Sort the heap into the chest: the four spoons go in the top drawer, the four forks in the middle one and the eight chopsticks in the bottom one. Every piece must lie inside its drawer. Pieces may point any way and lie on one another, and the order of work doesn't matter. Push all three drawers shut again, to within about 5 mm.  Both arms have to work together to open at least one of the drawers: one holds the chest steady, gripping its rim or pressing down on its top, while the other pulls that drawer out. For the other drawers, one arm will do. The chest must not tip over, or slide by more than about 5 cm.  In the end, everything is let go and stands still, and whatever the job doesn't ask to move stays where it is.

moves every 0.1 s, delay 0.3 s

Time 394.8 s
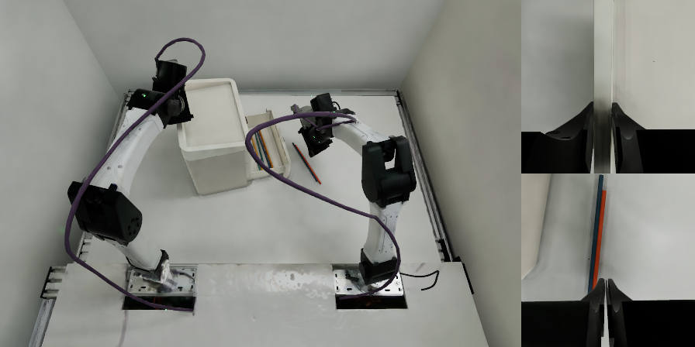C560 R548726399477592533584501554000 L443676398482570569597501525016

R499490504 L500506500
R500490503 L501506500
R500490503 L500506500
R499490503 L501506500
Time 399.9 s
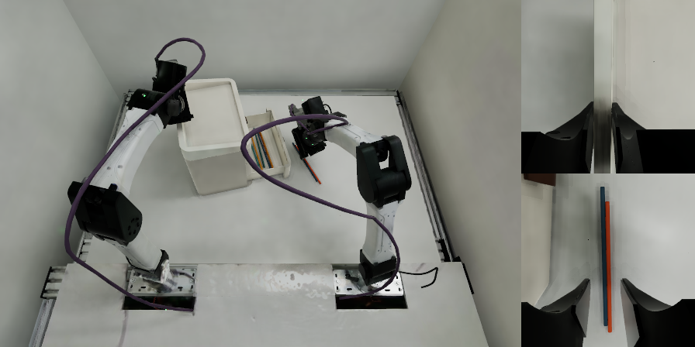C560 R544728399482591537591501542030 L443676398482570569597501525016

L501506500
R500504499 L501506501
R500507498 L501506500
R500508498 L500506501
R499509498 L500506501
R499509499 L500506500
R499508500 L501506500
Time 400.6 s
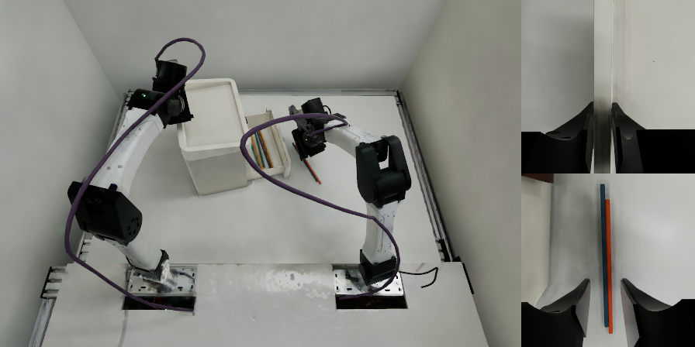C560 R544730399483591537591501541030 L443676398482570569597501525016

R499509500 L501506500
R500509501 L501506500
R500508501 L501506500
R500509501 L501506500
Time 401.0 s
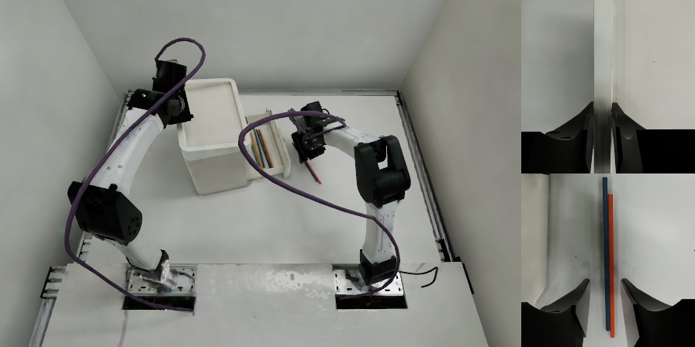C560 R544732398483591537591501541030 L443676398482570569597501525016

R499509502 L501506501
R499508502 L500506501
R500508502 L500506501
R500509501 L501506501
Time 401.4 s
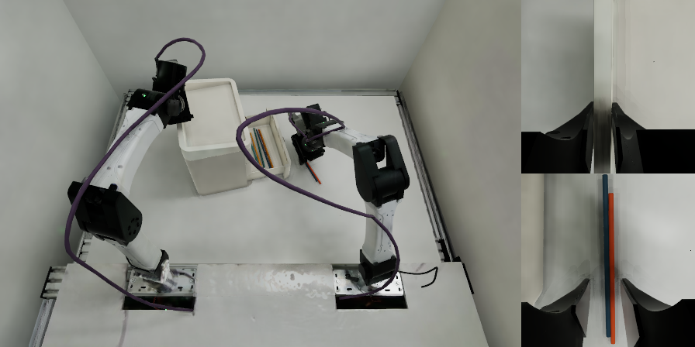C560 R544735398483591537591501541030 L443676398482570569597501525016

R500508501 L501506500
R500510501 L501507500
R500500500 L501506500
R500500500500500500500 L501506500
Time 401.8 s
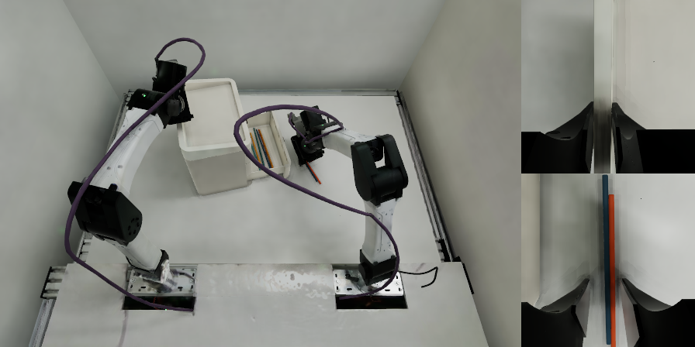C560 R544737398483591537591501541030 L443676398482570569597501525016

L501506500
L500506500
R500501499499500500470 L500506501
R500501499499500500470 L501506500
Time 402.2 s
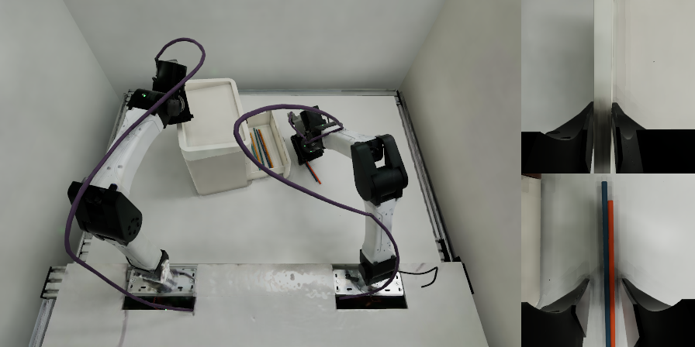C560 R544737399482591539591500541030 L443676398482570569597501525016

R500500499499500500481 L501506500
R500501498499500500492 L501506500
R500501498499500500492 L500506500
R500501498499500500492 L501506501
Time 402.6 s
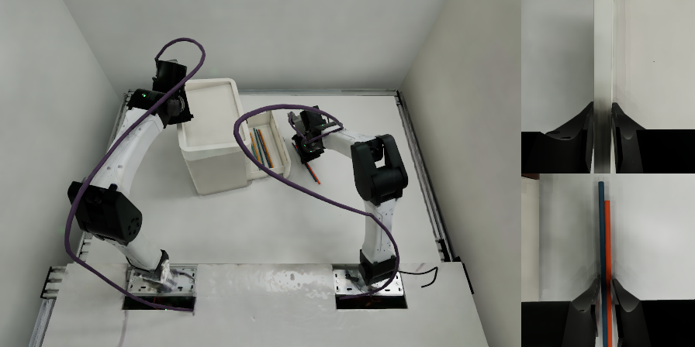C560 R544737399483590539591500541009 L443676398482570569597501525016

R500486498 L501506501
R500471498 L501506500
R500457499 L500506500
R499444500 L500506501
R498448502 L501506501
R499457502503499502492 L501506500
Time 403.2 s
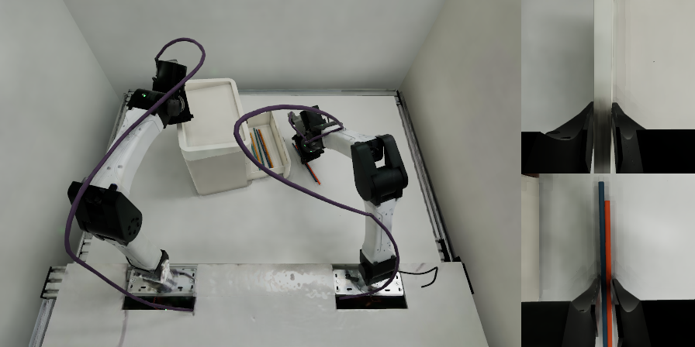C560 R544736398483591537591500541009 L443676398482570569597501525016

R500470499503499501492 L501506500
R500478499 L501506500
R499479501503499501492 L501506500
R498478503503499502492 L501506500
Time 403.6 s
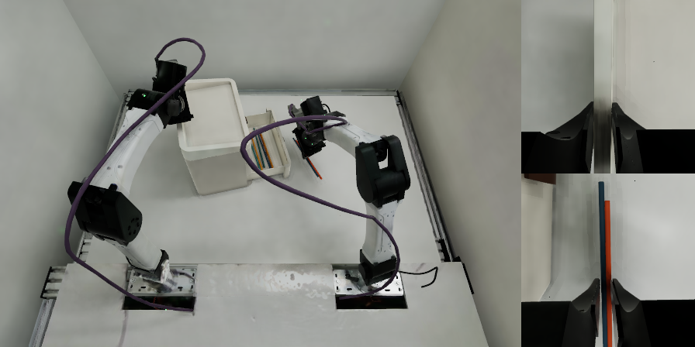C560 R544728399484592536591500541009 L443676398482570569597501525016

R498478503504499502492 L500506501
R498478504504499502492 L500506501
R498478504504499502492 L500506501
R498478504504499502492 L501506500
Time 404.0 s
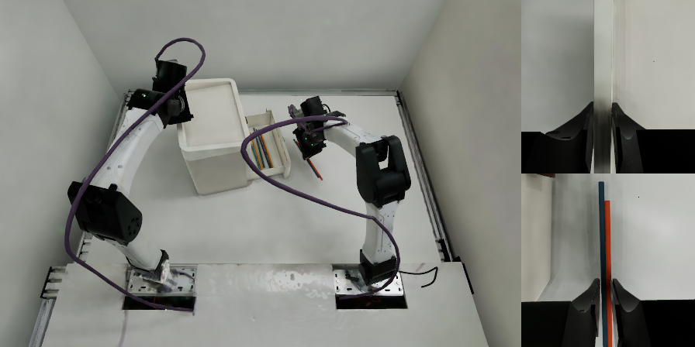C560 R544728398484592535591500541009 L443676398482570569597501525016

R498478504504499502492 L501506500
R498478504504499502492 L501506500
R498478504504499502492 L501506500
R498479505504499502492 L501506500
R498482505504499502492 L501506500
R499489504 L500506501
R500497502 L500506500
L500506500
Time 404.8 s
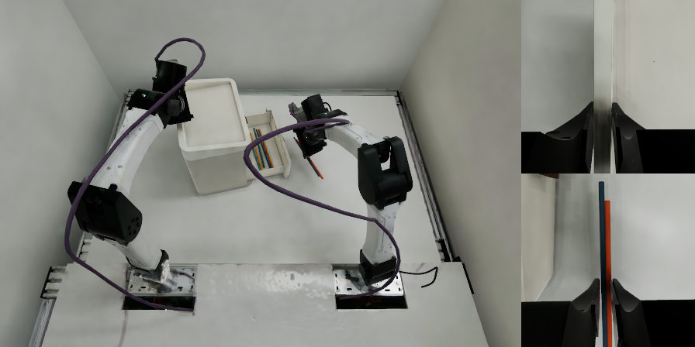C560 R544724398483592537591500541009 L443676398482570569597501525016

L501506500
R493493512499503505492 L501506500
R485485523498505510492 L501506500
R481483528498506513492 L501506500
R478491529495508515492 L501506501
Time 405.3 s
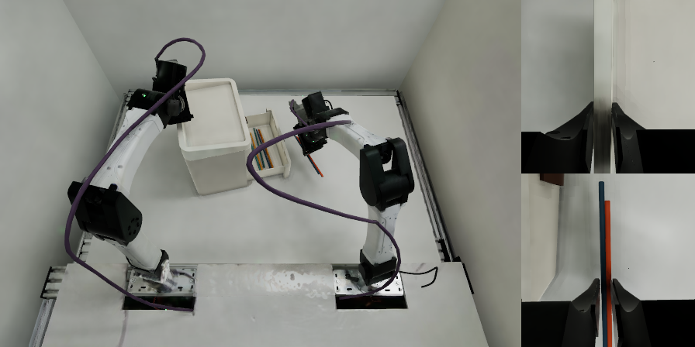C560 R544722399483591538591500541009 L443676398482570569597501525016

R481502523490509516492 L501506501
R483507520488509515492 L500506500
R476505518489509515492 L500506500
R470503516490508515492 L501506501
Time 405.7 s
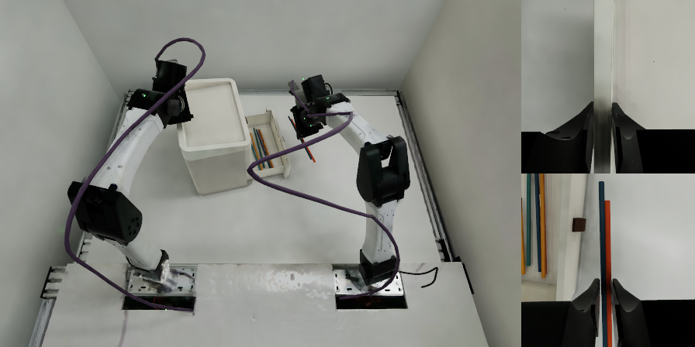C560 R537711409474586544592509537009 L443676398482570569597501525016

R466503514491507514492 L501506500
R460509506491506512492 L501506500
R453515496491504509492 L501506501
R452519490491502506492 L501506500
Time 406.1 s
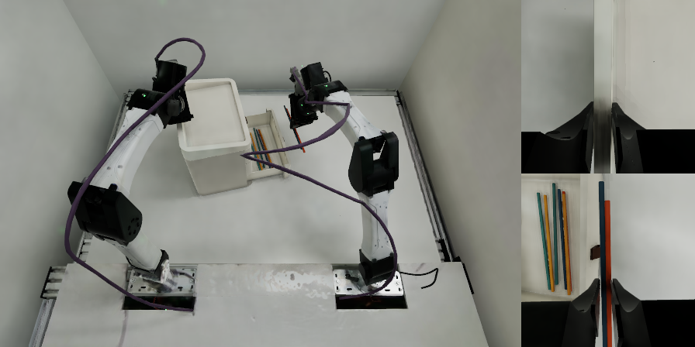C560 R531707418466583544593523529009 L443676398482570569597501525016

R450521488492501504492 L501506500
R452522489494501502492 L500506500
R460523491495502501492 L500506501
R465534492495503500492 L500506501
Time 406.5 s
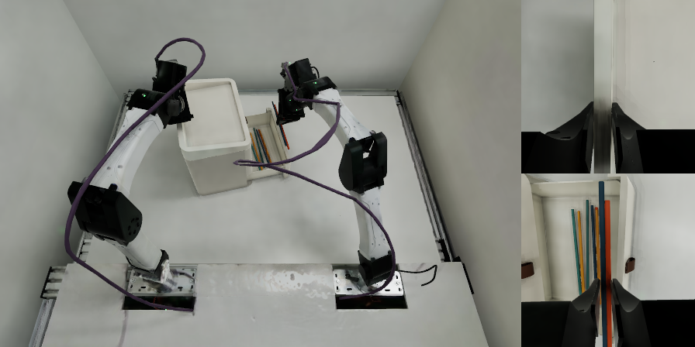C560 R519705418460581543592531525009 L443676398482570569597501525016

R470544495496503499492 L501506500
R479544500497504499492 L501506500
R485551502497504498492 L501506500
R490553503497503498492 L501506501
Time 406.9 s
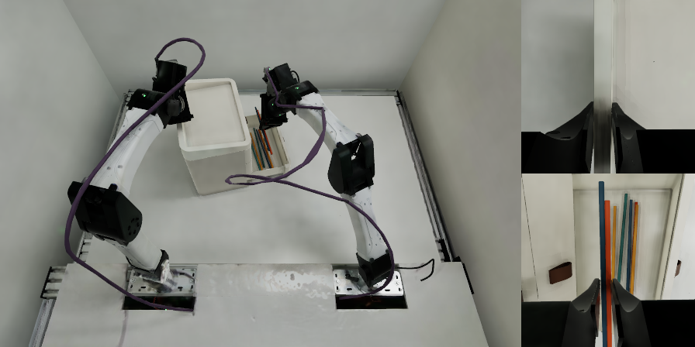C560 R505706413457581540590535526009 L443676398482570569597501525016

R493552505498503498492 L501506500
R494547504499502498492 L501506500
R495543504 L501506500
R495539504 L500506501
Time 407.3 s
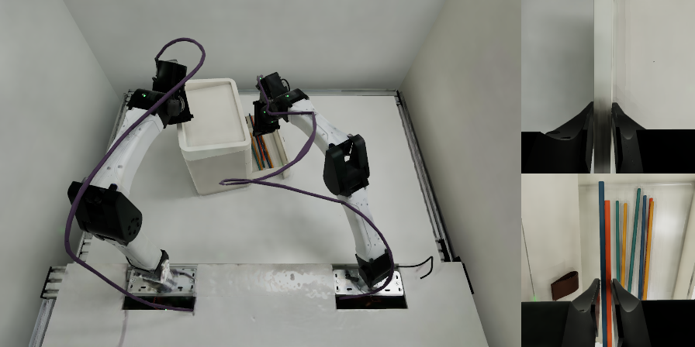C560 R500714412458582539590535524009 L443676398482570569597501525016

R496536504 L500506501
R497536503 L500506501
R498537502498502499492 L501506500
R498539500497502498492 L501506500
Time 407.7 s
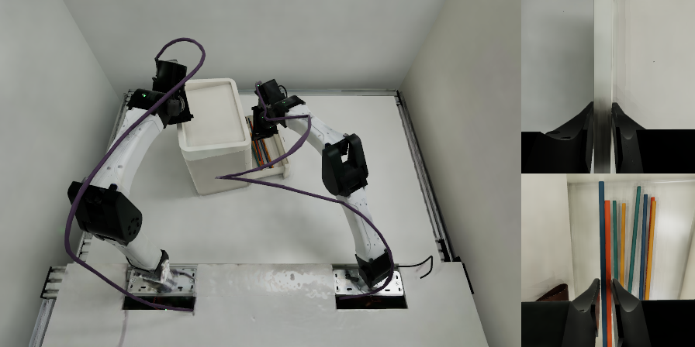C560 R499719412458582540591534524009 L443676398482570569597501525016

R498539500497501498492 L501506500
R498536500497501498492 L501506501
R499533499498501498514 L501506501
R500530499498501498511 L501506500
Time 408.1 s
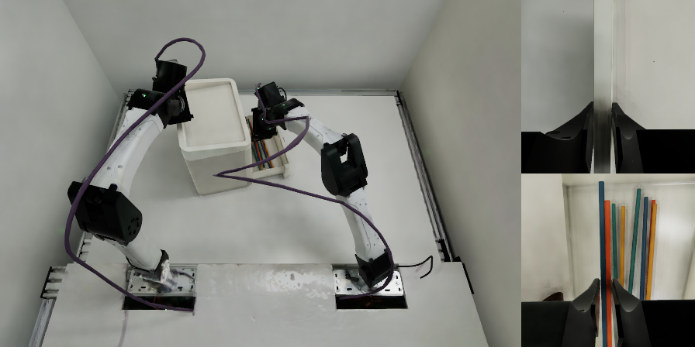C560 R498722413458581541591535524009 L443676398482570569597501525016

R500528499498501498510 L501506500
R500525500 L500506500
R499524500 L500506501
R500524499498501498500 L500506500
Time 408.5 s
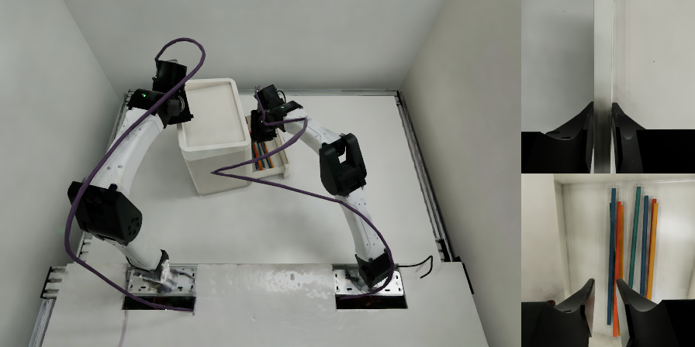C560 R498724413458581540591535524020 L443676398482570569597501525016

R500524499498501498500 L501506500
R500524499498501498500 L501506500
R500524499498501498500 L501506500
R500524499498501498500 L501506501
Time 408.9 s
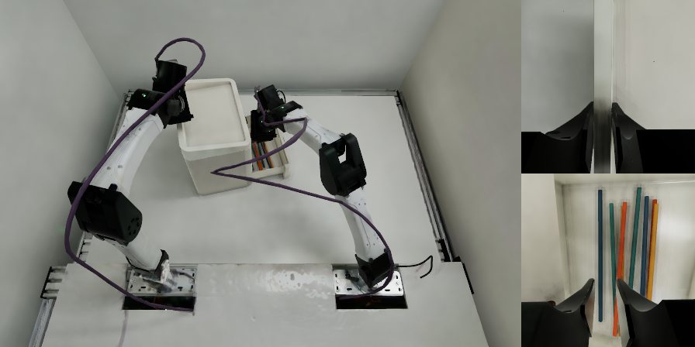C560 R498724413458581541591535524020 L443676398482570569597501525016

R500524499498501498500 L501506501
R500523499497501498500 L501506500
R501520499497501498500 L500506501
R501512499 L500506500
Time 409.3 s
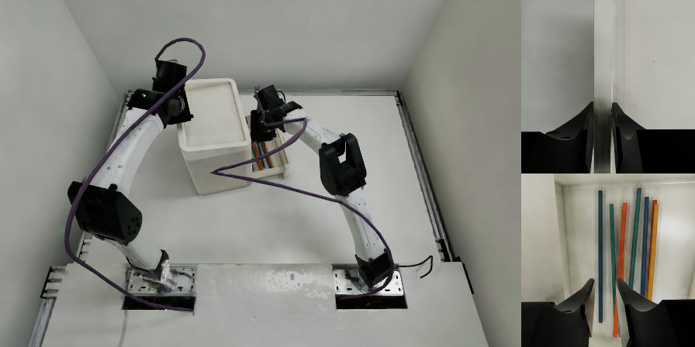C560 R498725413458581541591535524020 L443676398482570569597501525016

R501502500 L500506501
R500498501 L501506500
R500498501 L501506500
R500498501 L501506500
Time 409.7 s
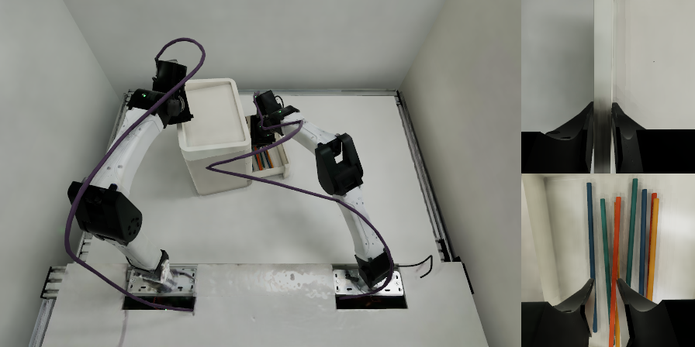C560 R498731412460583539591534522020 L443676398482570569597501525016

R501498501 L501506500
R500498501 L501506500
R500498501 L501506500
R500498501 L500506501
R500498501 L500506501
R500498501 L501506500
R500498501 L501506500
R500498501 L501506500
R500498501 L500506501
R500498501 L501506500
R500498501 L501506500
R500498501 L501506500
R500498501 L500506501
R502481501 L500506500
R505464502 L501506500
R512447504 L501506500
R519435506 L501506500
R533447506 L500506500
R546461505 L501506500
R552474504 L501506501
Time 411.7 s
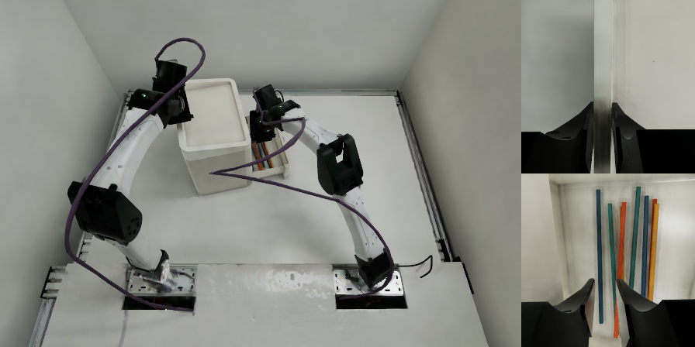C560 R498723414460582540591534522020 L443676398482570569597501525016

R553477502498497501500 L501506500
R549475501500495503500 L500506500
R545474499501494505500 L500506500
R541481495498493512500 L500506501
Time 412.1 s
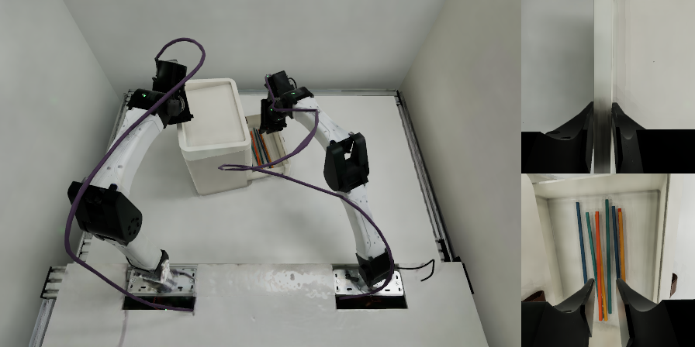C560 R509717418463584540593532518020 L443676398482570569597501525016

R537489490495492518500 L501506500
R526498483493491524500 L501506500
R515500481493490528500 L501506500
R502498479495490530480 L501506500
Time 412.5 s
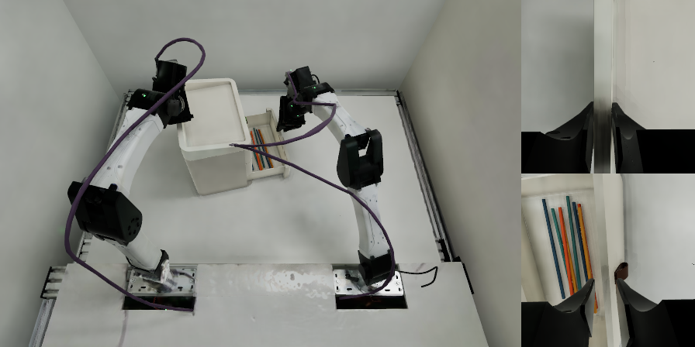C560 R524717419460584536592537516020 L443676398482570569597501525016

R494493480496489532480 L501506500
R489491480497490533488 L501506500
R489490481497490533500 L500506501
R479491482498492528500 L500506501
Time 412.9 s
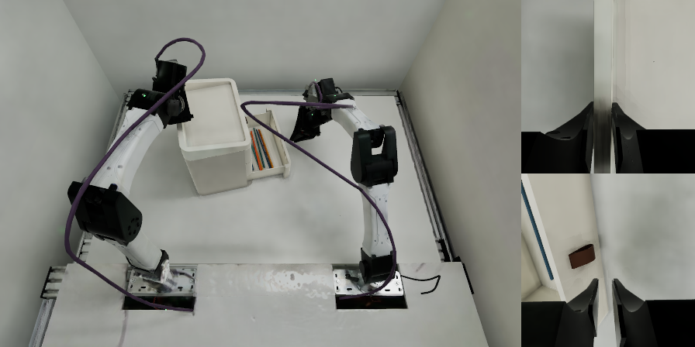C560 R534726413443579524582556509006 L443676398482570569597501525016

R471492483498494522500 L501506500
R459491484500495516500 L501506500
R450489484500496512500 L501506500
R456485487501496509500 L500506501
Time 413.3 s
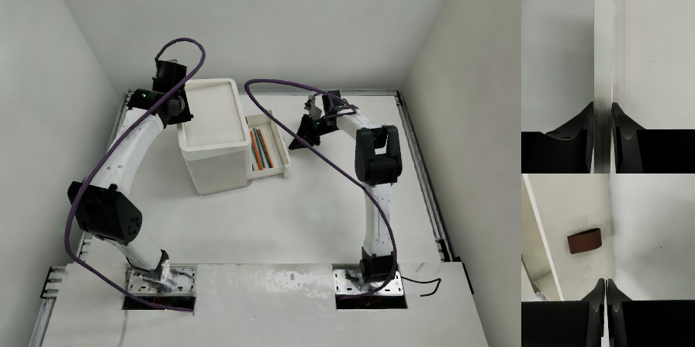C560 R532729408426566517567573510000 L443676398482570569597501525016

R456482488502497508500 L501506500
R457481489502498507500 L501506500
R464482490501499506500 L501506500
R461480490502499504500 L500506500
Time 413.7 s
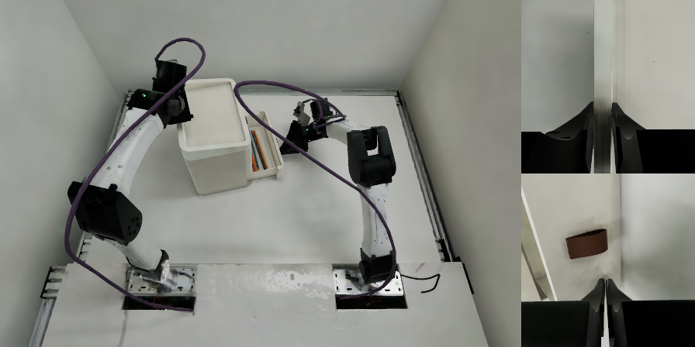C560 R519731404421559514561579510000 L443676398482570569597501525016

R461480490502499504500 L501506500
R463481491502500503500 L501506500
R474482493502500503500 L501506500
R478482495502500503500 L500506501
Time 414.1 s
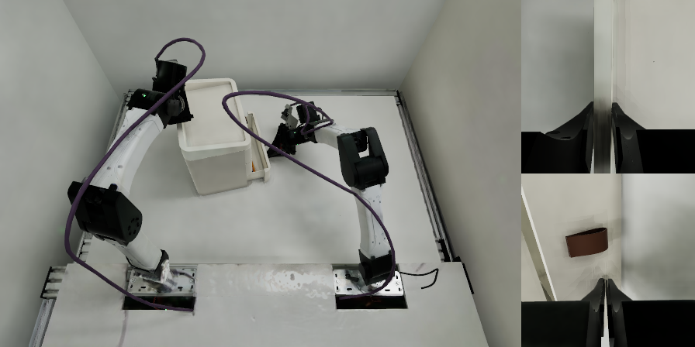C560 R508731401419558513559580510000 L443676398482570569597501525016

R482483496502500503500 L500506501
R483484496502500503500 L501506501
R483484496503499503500 L501506500
R484484496503499503500 L501506500
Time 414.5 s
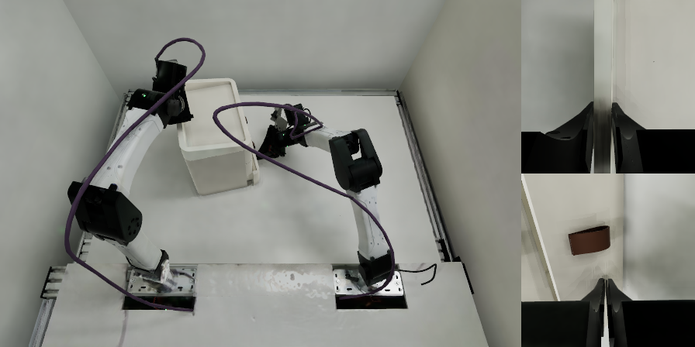C560 R500731399419557513559580510000 L443676398482570569597501525016

R485484496503499503500 L501506500
R487485496502499503500 L501506500
R487485496502499503500 L501506500
R487485497502499503500 L500506501
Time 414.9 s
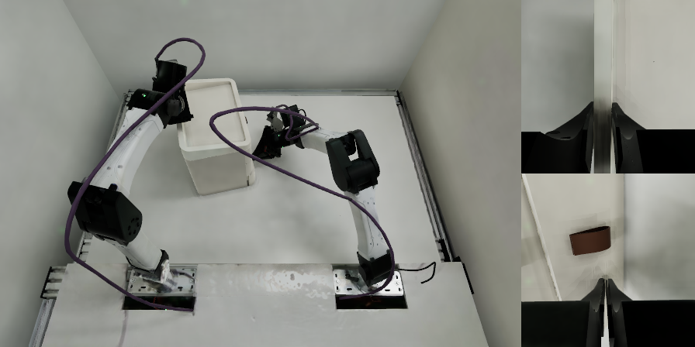C560 R496731398419557514559580510000 L443676398482570569597501525016

R489485497503498503500 L500506501
R490485497503498503500 L500506501
R490485496503497504500 L501506500
R490484496503497504500 L501506500
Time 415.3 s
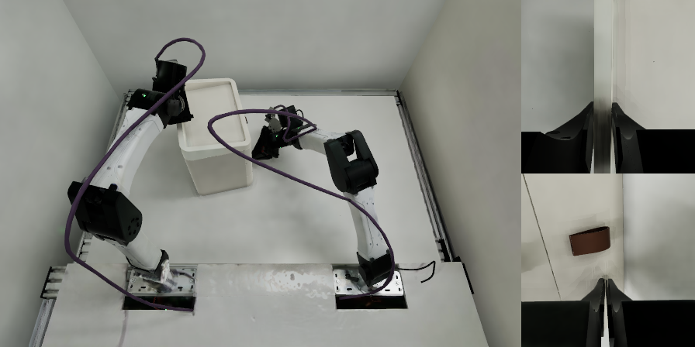C560 R494731398420558515559580508000 L443676398482570569597501525016

R490484496503497504500 L501506500
R490484496503497504500 L501506500
R490484496503497504500 L501506500
R490484496503497504500 L501506500
R490484496503496504500 L501506500
R490485496503497504500 L501506500
R490485496503497504500 L501506500
R490485496503497504500 L501506500
R490485496503497504500 L501506500
R490485496503497504500 L502506500497501500490
R503483499503497504500 L502498500
R515480502503497504500 L502491500
R525476505503497504500 L501491500497501500531
R535472507503497504500 L500491500499501499531
R542470508502497502540 L500490500500502499528
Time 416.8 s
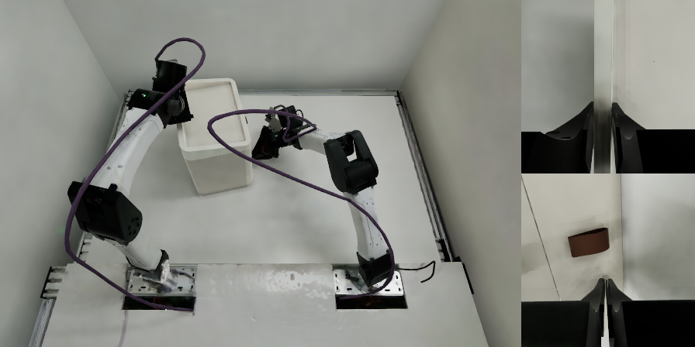C560 R494731398420558515560580508000 L443676398482571568597501525016

R548472509501498500540 L500488498
R548472507499498500533 L502479493501504500500
R544470506 L504471488501504501500
R542466506 L505463484501504501500
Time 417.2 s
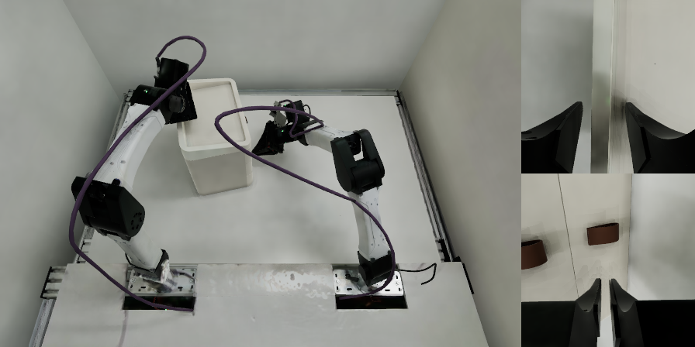C560 R500724400418555516557582511022 L444677399481573566596501527045

R542464505 L504458482502504501500
R533471502 L505459481502504501500
R523479497 L503464480501504502500
R515487494 L501467481501503502500
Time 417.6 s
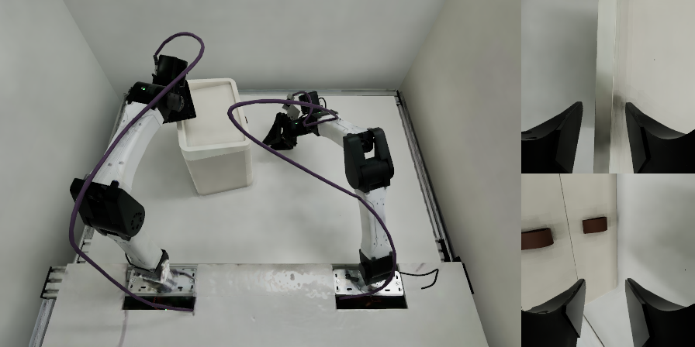C560 R510719404418555515557582510040 L444673397481573566596500527045

R510490494 L500473485501503502500
R509490495 L500475486501503502500
R509489496 L500476487501503502500
R509489497 L500475488502503502500
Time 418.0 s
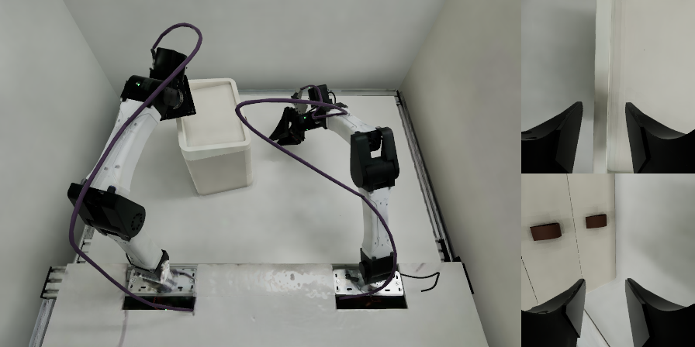C560 R515715405418555515557581511040 L445667394482573566596499527045

R509489497 L501475489502503503500
R509489497 L501477489502504503500
R509489497 L501477489502504503500
R509489497 L500480490502504502500
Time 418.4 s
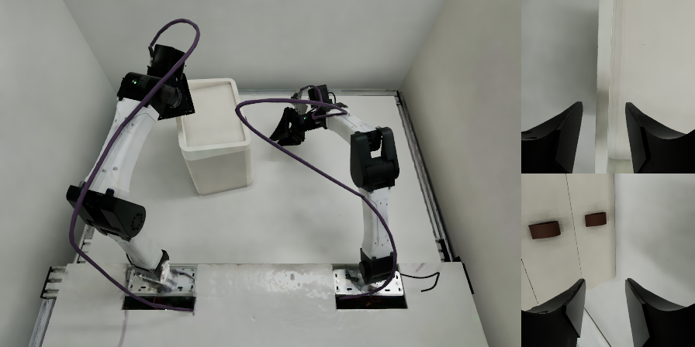C560 R516715405418556515557581510040 L445664392482574565596499527045

R509489497 L499482492502503502500
R509489497 L499483494502503502500
R508489498 L499483494503503502500
R506491500 L499483495503504502500
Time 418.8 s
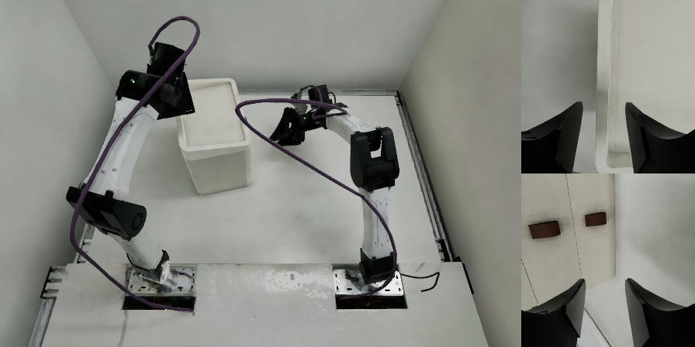C560 R516715405418555515557581510040 L446662390482574565596500527045

R505494502 L499484495503504502500
R504497502 L499484495503504502500
R503499501 L499484495503504502500
R503499502 L499484495503504502500
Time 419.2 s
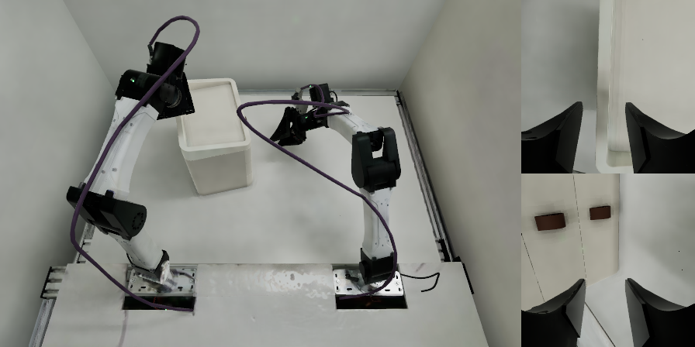C560 R516713403417555513556582512040 L446662390482574565596500527045

R503499502 L499484495503504502500
R503499502 L499484495503504502500
R503499502 L500486495503503502500
R503499502 L499490495502502501500
